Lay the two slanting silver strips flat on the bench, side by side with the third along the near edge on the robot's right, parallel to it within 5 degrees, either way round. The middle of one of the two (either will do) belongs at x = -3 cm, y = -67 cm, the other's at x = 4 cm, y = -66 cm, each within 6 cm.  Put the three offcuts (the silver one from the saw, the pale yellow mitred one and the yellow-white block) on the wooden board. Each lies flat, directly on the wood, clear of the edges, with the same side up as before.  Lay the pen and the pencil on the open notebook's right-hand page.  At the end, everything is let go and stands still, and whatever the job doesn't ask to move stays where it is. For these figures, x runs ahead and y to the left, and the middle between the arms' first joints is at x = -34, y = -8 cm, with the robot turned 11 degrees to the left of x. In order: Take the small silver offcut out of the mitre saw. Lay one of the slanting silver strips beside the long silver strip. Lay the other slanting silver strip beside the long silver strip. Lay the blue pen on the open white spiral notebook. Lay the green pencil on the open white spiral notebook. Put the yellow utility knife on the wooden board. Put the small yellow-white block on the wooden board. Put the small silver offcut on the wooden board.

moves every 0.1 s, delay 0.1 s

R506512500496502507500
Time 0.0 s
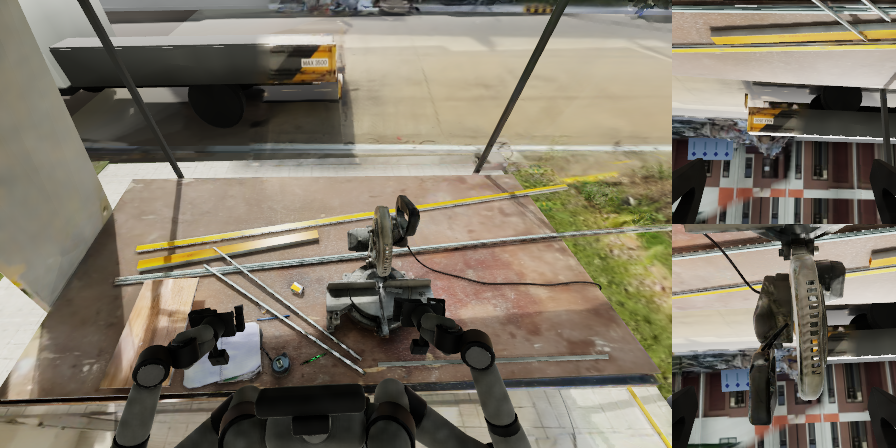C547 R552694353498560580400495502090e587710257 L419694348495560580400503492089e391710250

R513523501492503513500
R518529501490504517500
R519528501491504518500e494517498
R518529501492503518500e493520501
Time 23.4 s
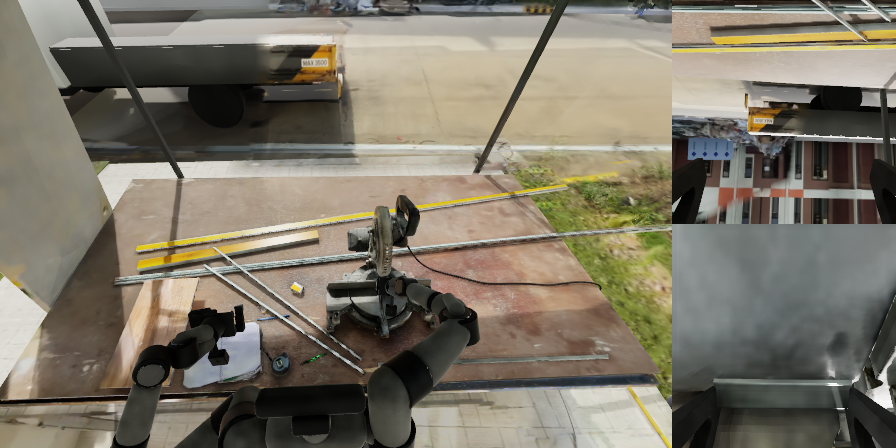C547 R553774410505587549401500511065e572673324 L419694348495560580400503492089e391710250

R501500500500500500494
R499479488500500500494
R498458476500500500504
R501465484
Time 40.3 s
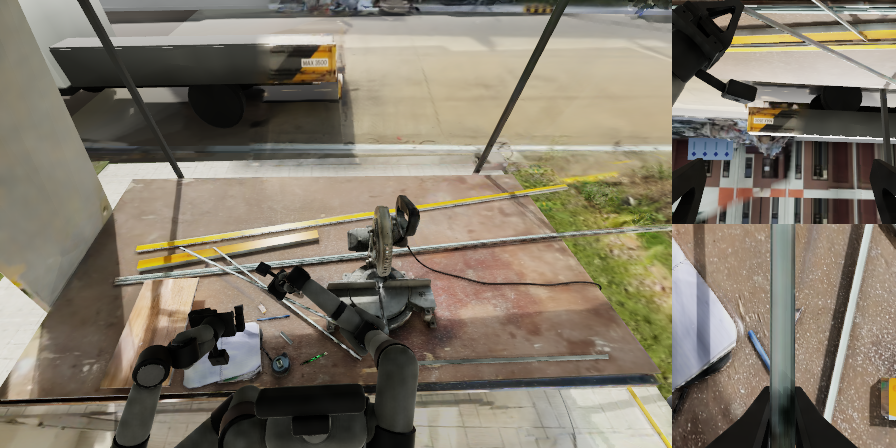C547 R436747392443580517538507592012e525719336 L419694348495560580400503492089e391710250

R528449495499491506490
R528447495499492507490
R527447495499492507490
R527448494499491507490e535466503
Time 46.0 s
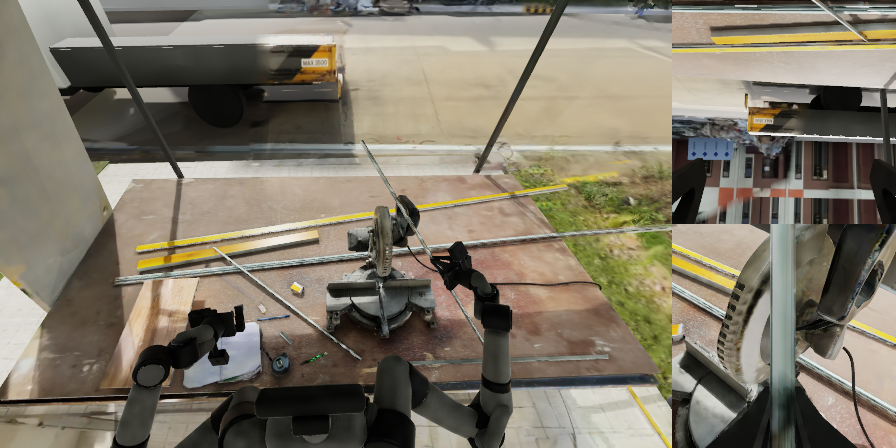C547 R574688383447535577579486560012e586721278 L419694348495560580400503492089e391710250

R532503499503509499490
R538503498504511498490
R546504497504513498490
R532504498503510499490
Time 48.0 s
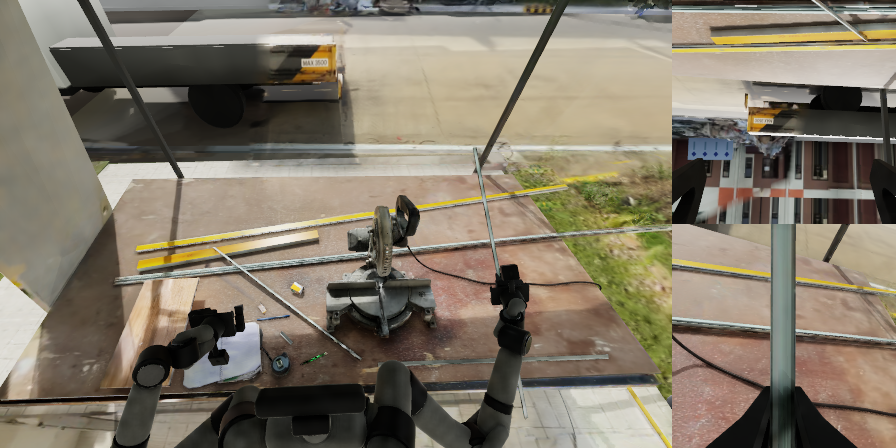C547 R631705380517532593595471493012e581729270 L419694348495560580400503492089e391710250

R527526488495521503490
R523525487495521504490
R518523488495521504490
R514522488495520504490
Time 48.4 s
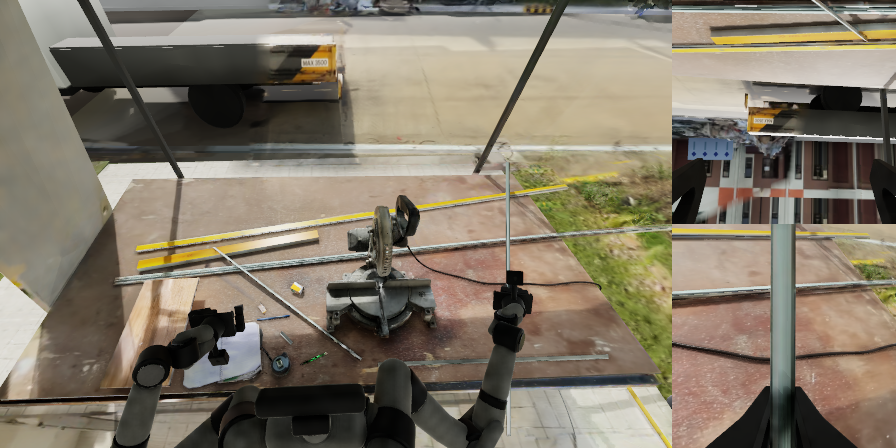C547 R641717376540541582591474469012e579731273 L419694348495560580400503492089e391710250

R511524487495519506490
R509524487495519507490
R507525488495519508490
R507525487496519508490
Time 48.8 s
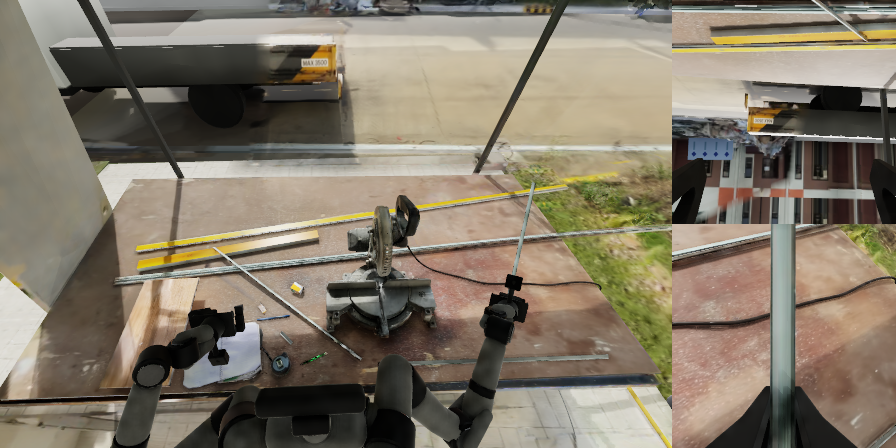C547 R644727372555551566583477449012e576735280 L419694348495560580400503492089e391710250

R507525487496519508490
R507529486496520509490
R506529487497519510490
R505529487497519510490
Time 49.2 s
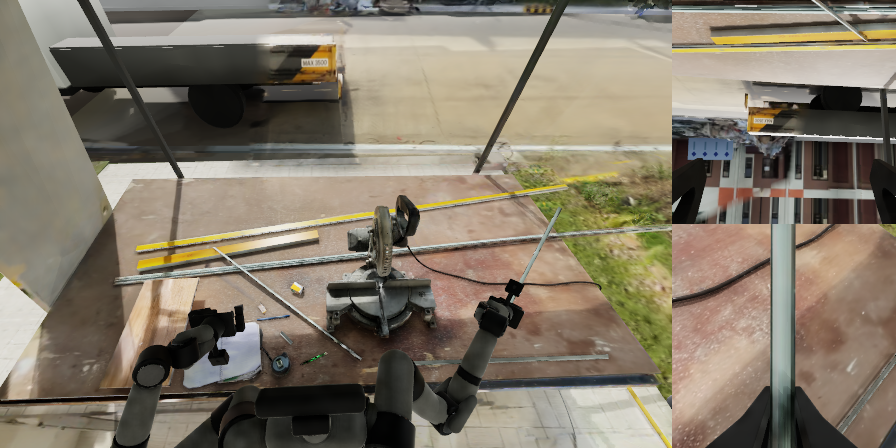C547 R647737367564561548569482430012e569738292 L419694348495560580400503492089e391710250

R504530487497519510490e474502540
R502531489498518511490e473498542
R500532492500517512490
R502531489500518512490
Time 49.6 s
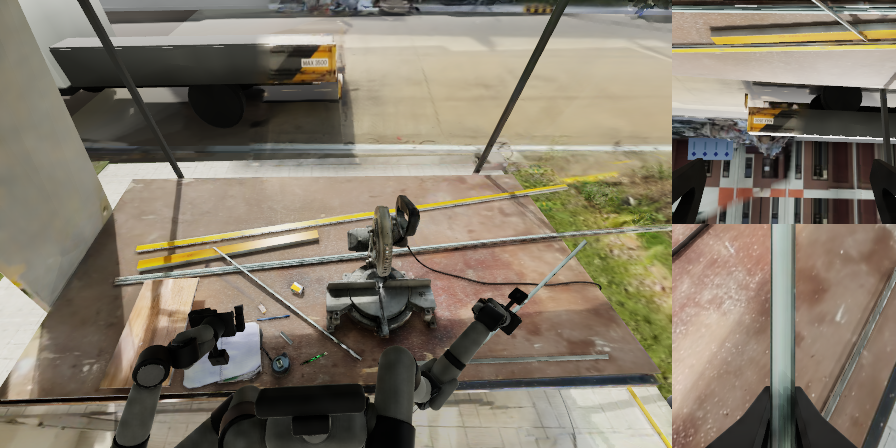C547 R649749363565571529552487415012e560738306 L419694348495560580400503492089e391710250

R504531486500519511490
R503531489501518510490
R502533489501518510490e487474536
R500535490502518510490e492468534
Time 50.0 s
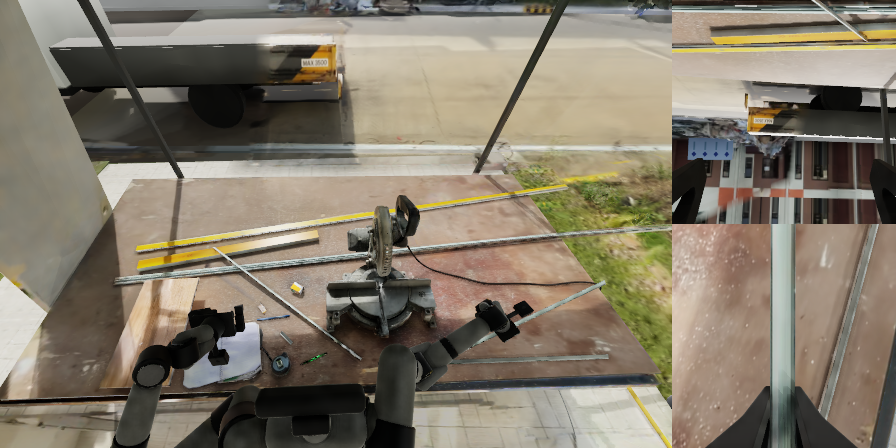C547 R652764355558581509525493403012e554731319 L419694348495560580400503492089e391710250

R498521501503509507490
R498520502502507506490
R502528494501511506490
R501531490501512507490
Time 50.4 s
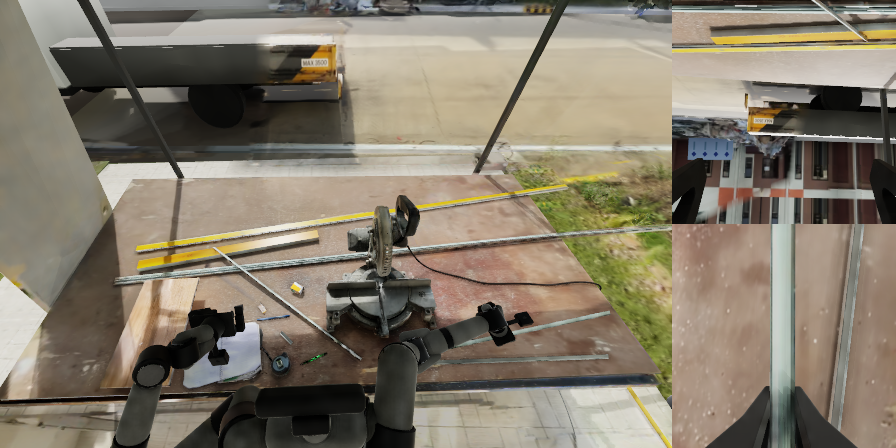C547 R651774356552585507514500401012e553723326 L419694348495560580400503492089e391710250

R501525495500507504490
R504518499500503501490
R503517497
R502517494e510488499
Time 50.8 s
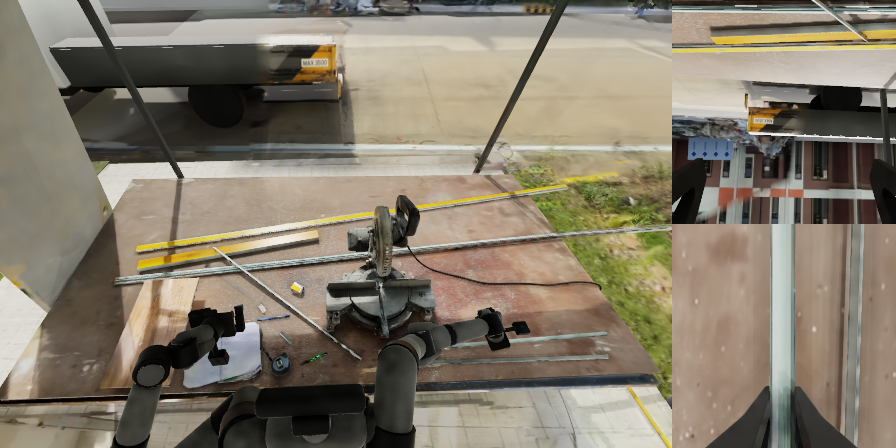C547 R652785355548588504506501400012e557716329 L419694348495560580400503492089e391710250

R501515493499502501490e510486500
R500510500
R503504503
R503502499
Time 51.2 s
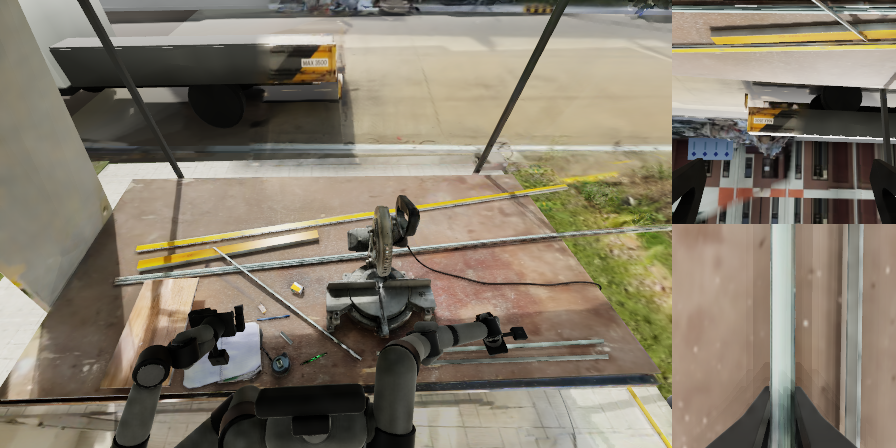C547 R652791353547588502504501400012e560713328 L419694348495560580400503492089e391710250

R501504498e507491499
R500506499e508490499
R499506501
R502504501
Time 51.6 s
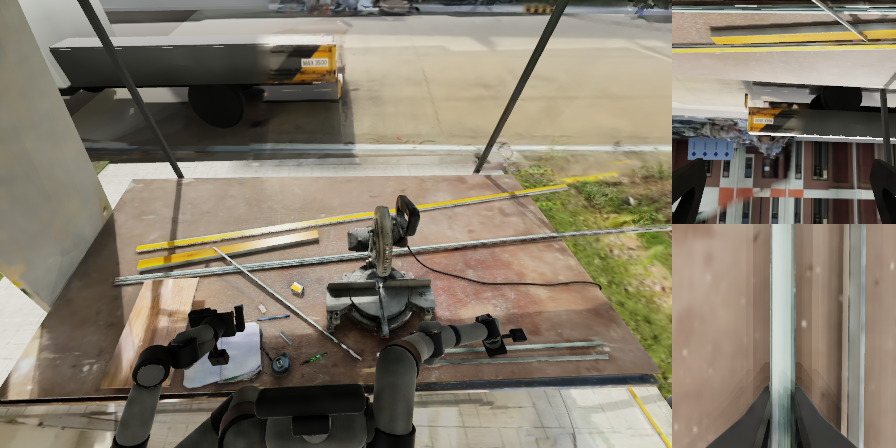C547 R652794353547588502504500400012e562711328 L419694348495560580400503492089e391710250

R501503499
R501501498
Re504495499
R501500498e504495499
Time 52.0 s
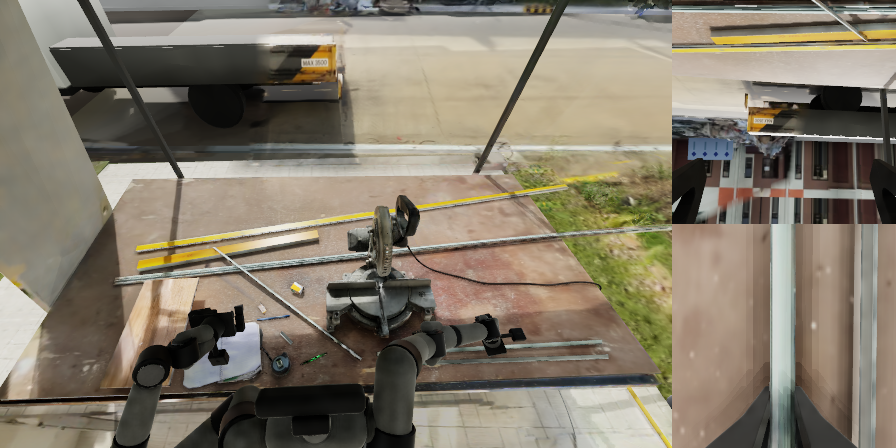C547 R652795353547588503504501400012e563710327 L419694348495560580400503492089e391710250

hold
R501498501
hold
hold
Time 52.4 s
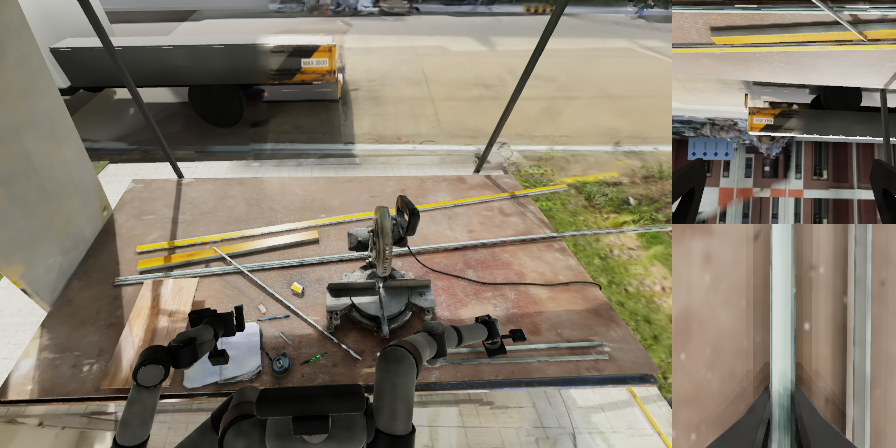C547 R652795353547588502504501400012e563710327 L419694348495560580400503492089e391710250

hold
hold
hold
hold
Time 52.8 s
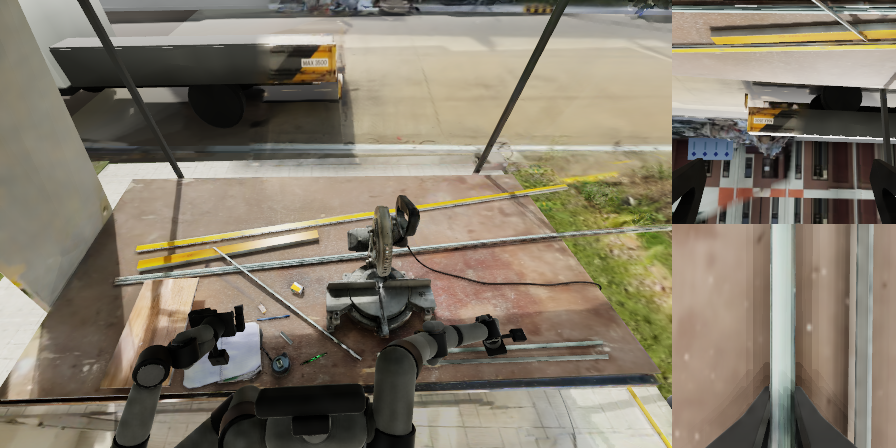C547 R652795353547588502504501400012e564709327 L419694348495560580400503492089e391710250

hold
R500500499500501500523
R500500499500501500523
R500500499500501500518
hold
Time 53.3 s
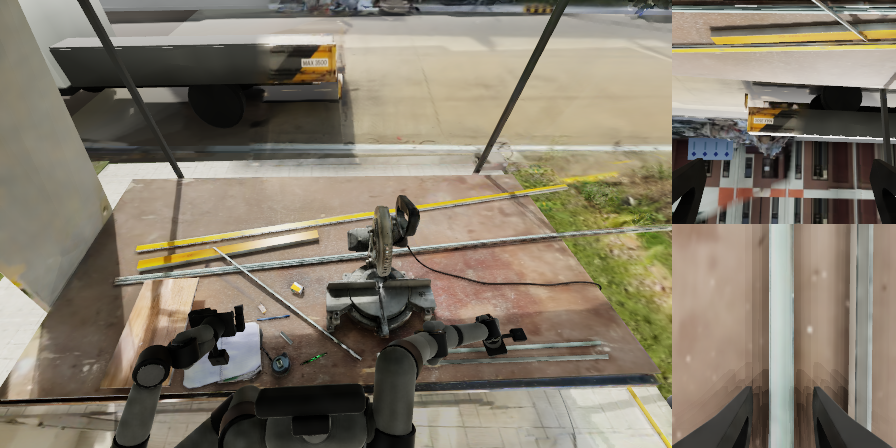C547 R653794353547588502504501400032e564709327 L419694348495560580400503492089e391710250

hold
hold
hold
R499480501499497499500
R498459501498494497500
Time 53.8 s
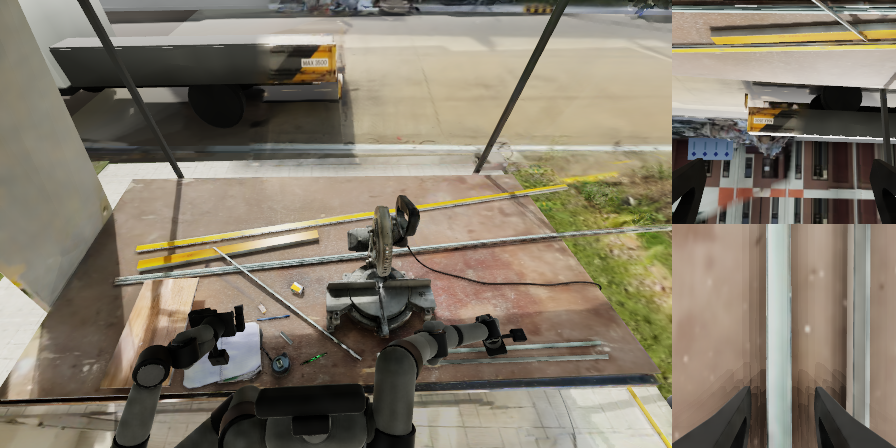C547 R653793352547588501504499400033e562709328 L419694348495560580400503492089e391710250

R496462510498488493500
R490480515498483491500
R484498511496482492500
R483505507496483493500e465521503
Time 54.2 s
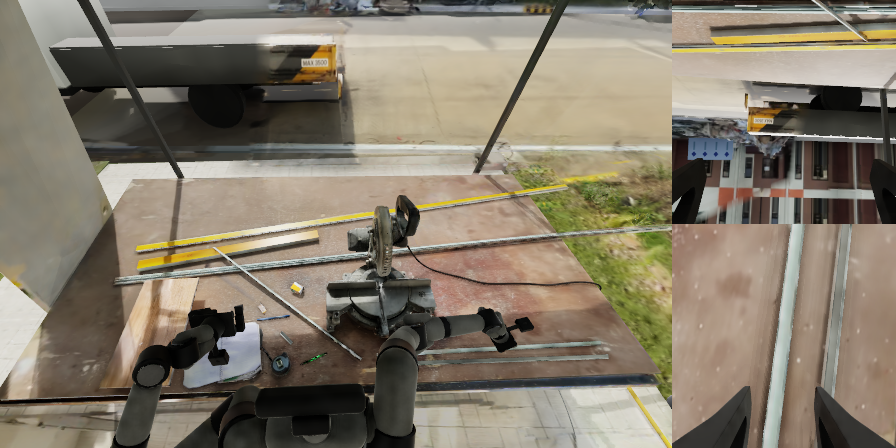C547 R654778353558581507519495402033e550712333 L419694348495560580400503492089e391710250

R490499506497482491500
R494494507498482489500
R493497507498482490500
R490502507498482491500
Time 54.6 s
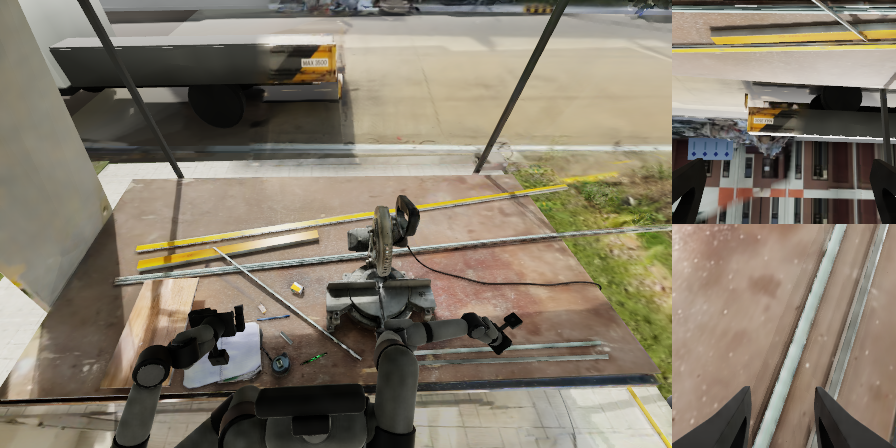C547 R652776355567572519541487410033e537721332 L419694348495560580400503492089e391710250

R491501506499482490500
R492500506500482490500
R492500505500482491500
R492500506501482491500
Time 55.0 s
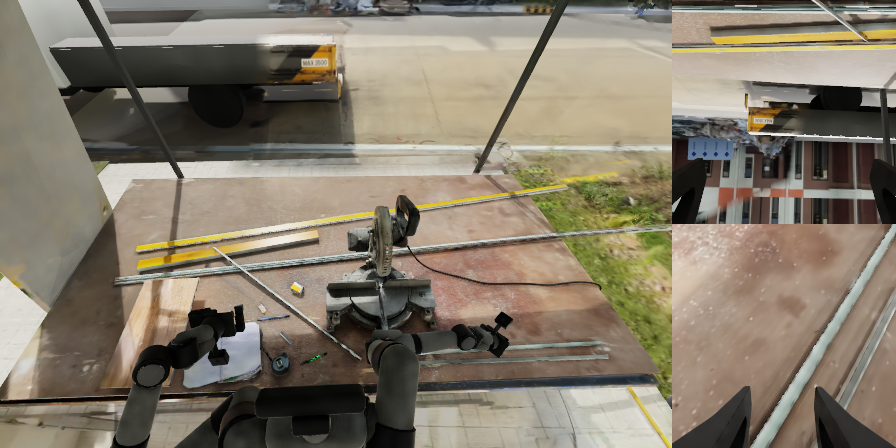C547 R650776357570561536559479422033e530729328 L419694348495560580400503492089e391710250

R494500505501489494500
R495502503500497499500
R496500505
R498497506
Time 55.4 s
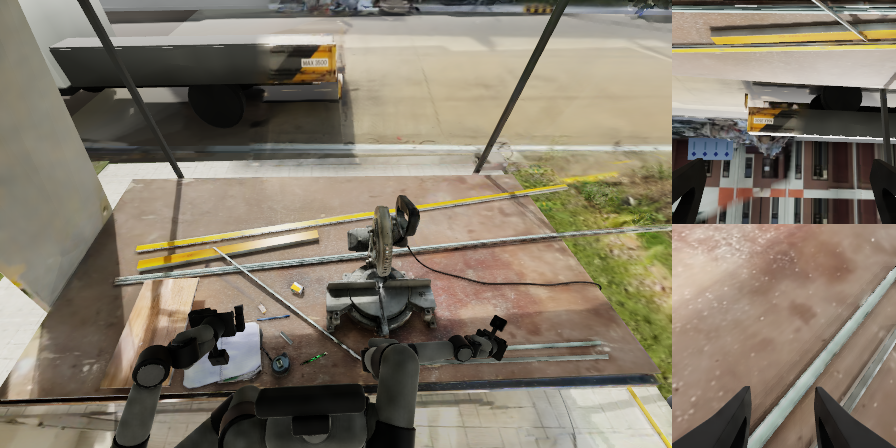C547 R648777356569557544566475429033e527733324 L419694348495560580400503492089e391710250

R498498505
R498498505
R498499503
hold
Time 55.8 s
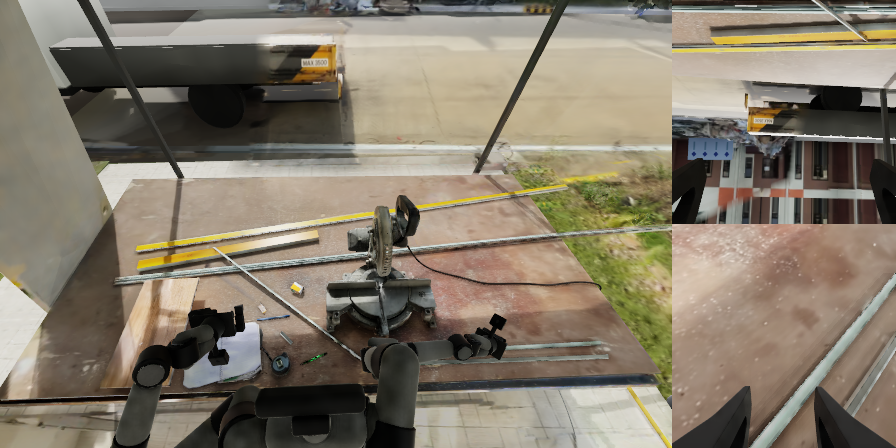C547 R648776357569556545566475429033e527733324 L419694348495560580400503492089e391710250

hold
R498499502501492496500
R497497503502485492500
R496500500502483490500
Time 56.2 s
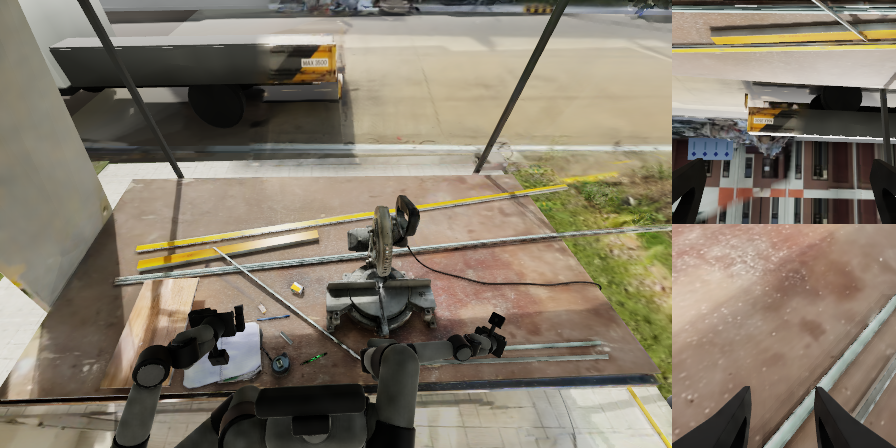C547 R648774360568552551570474434033e526734323 L419694348495560580400503492089e391710250

R495503498502483491500
R496499500503482491500
R497497500503482491500
R498496500504483491500
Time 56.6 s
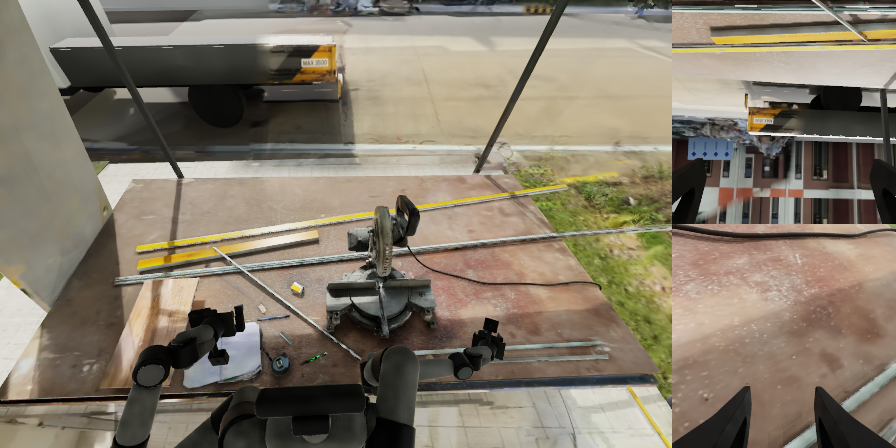C547 R645773361559540570581467451033e527741315 L419694348495560580400503492089e391710250

R496501501504483492500
R494501500504482492500
R493498500504481492500
R490497500503481493500
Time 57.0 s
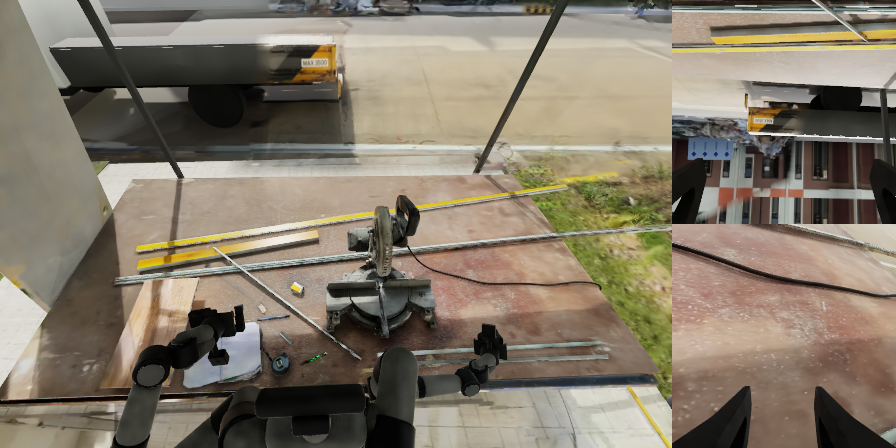C547 R642771362543528586587461469033e533746306 L419694348495560580400503492089e391710250

R488497501503482493500
R484496501504481494500
R481497501503481495500
R477496501502481495500
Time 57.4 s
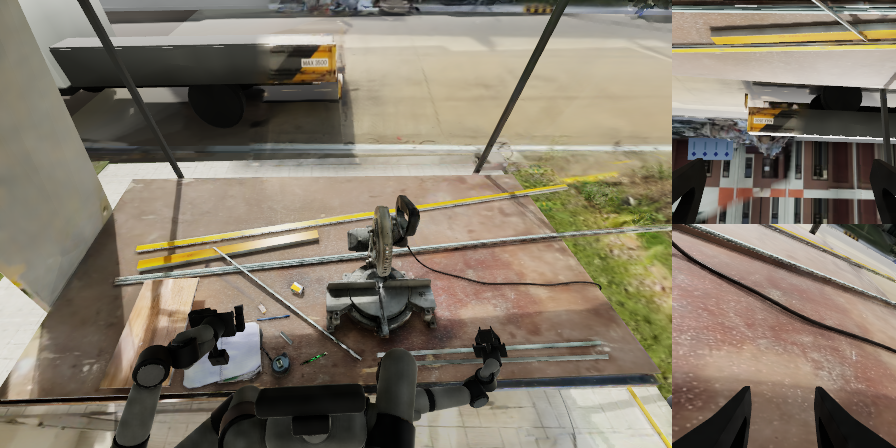C547 R636769364520518596589455490033e539749299 L419694348495560580400503492089e391710250

R473495502502480496500
R469495502502480497500
R467495501502481497500
R479498500501489498500
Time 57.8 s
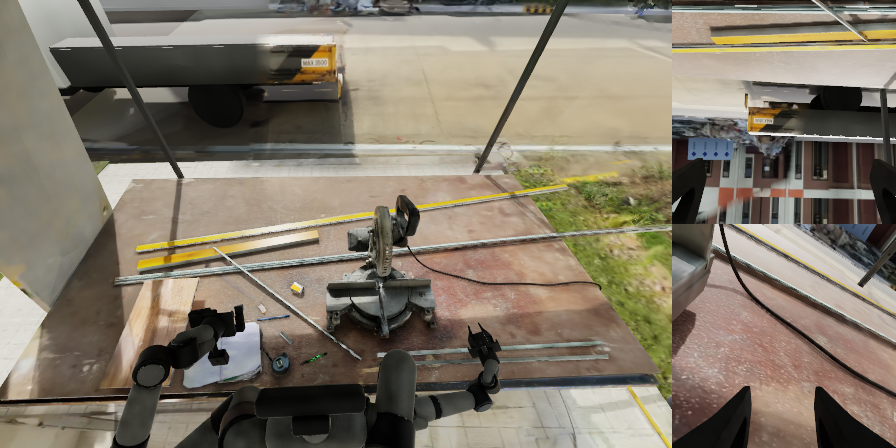C547 R622766366490513599586451515033e543750293 L419694348495560580400503492089e391710250

R479498500500490498500e501505482
R470495501500486498500e500507475
R472497500499487498500
R474497498498489499500
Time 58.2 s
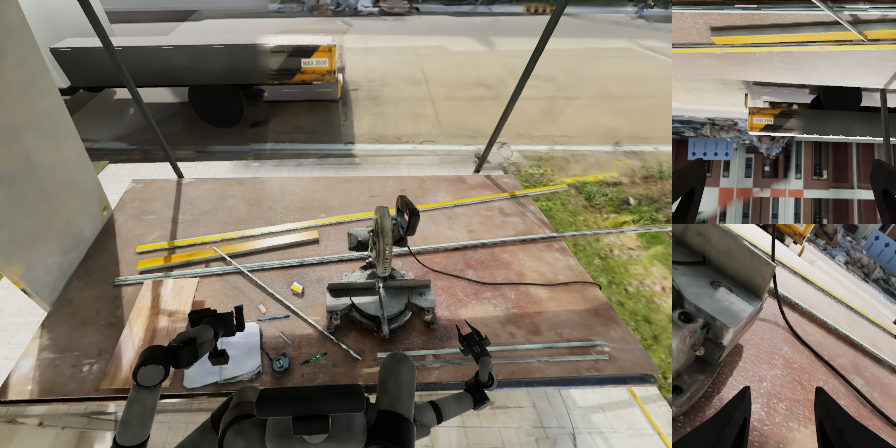C547 R612764367476512596582449526033e542752287 L419694348495560580400503492089e391710250

R468496501498487499500e499505476
R464494503499487499500e501504470
R480502497498493499500
R484498496499494499500
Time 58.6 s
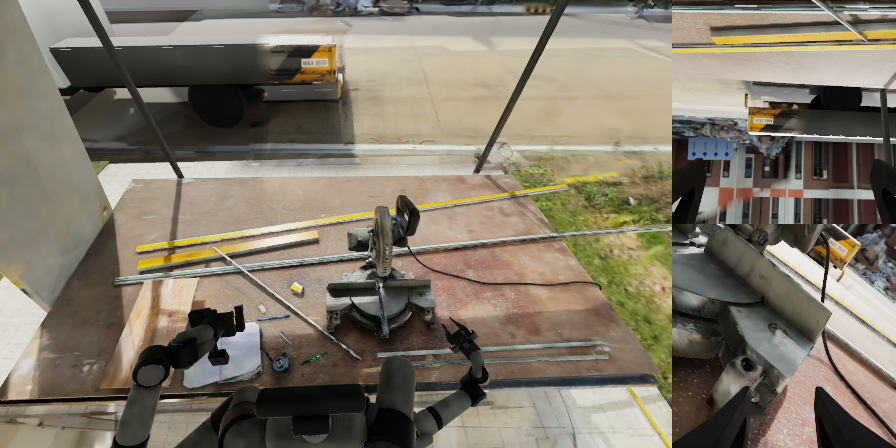C547 R598762368459514590575448542033e542753280 L419694348495560580400503492089e391710250

R473494501499491499500e503501476
R464493504498489499500e505500471
R478499499498493499500
R479498498498494499500
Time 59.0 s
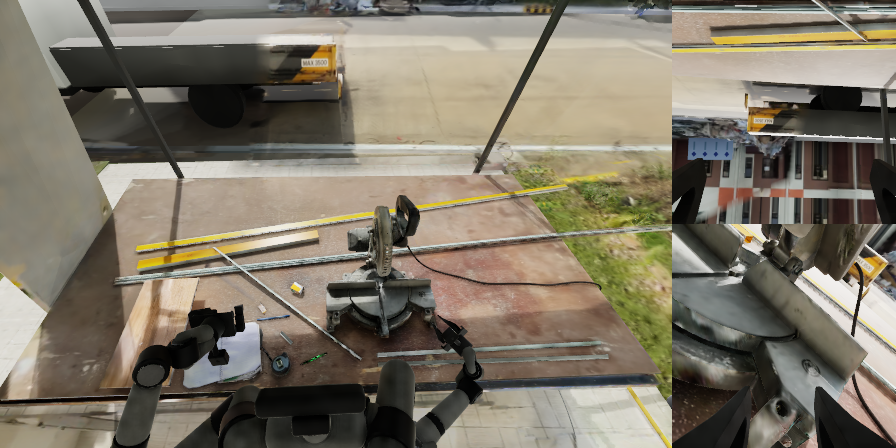C547 R587760368449515585569448551033e543754272 L419694348495560580400503492089e391710250

R469495502498491498500e508497478
R463494503498489498500e512495475
R478499499498493499500
R479498499499493499500
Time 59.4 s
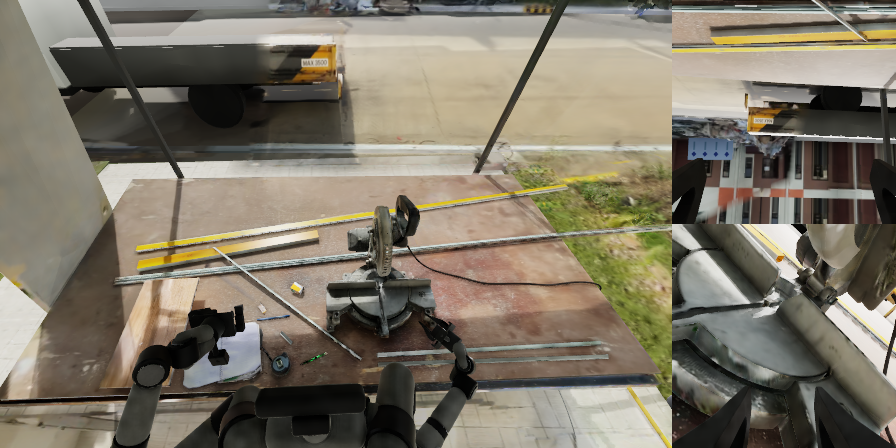C547 R575758369439517577561447560033e545753265 L419694348495560580400503492089e391710250

R470496502498491499500e510495487
R464493503498489498500e514494485
R477496501498493498500
R477497501499493499500
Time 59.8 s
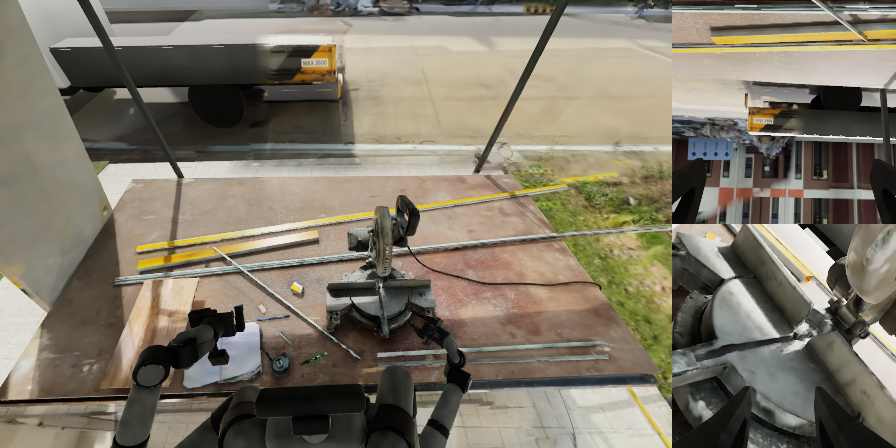C547 R563755369430520568551447568033e548751261 L419694348495560580400503492089e391710250

R471497502499491499500
R464495503498489498500e514494494
R476497501498492498500e516493493
R477498501499492498500
